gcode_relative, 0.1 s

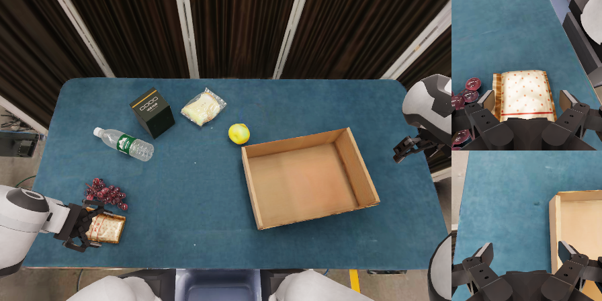R 371 -552 211, -21 -4 -98, -17 99 0, 85. L 210 345 34, -16 -56 -81, -96 27 0, 85. Camera 141 -27 885, 36 -1 -93, -2 -100 1

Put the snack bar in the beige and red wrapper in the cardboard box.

T1 G91 G1 X0.0 Y0.0 Z0.0 A0.0 B0.0 C0.0 S84.6
T2 G91 G1 X0.0 Y-0.2 Z-2.5
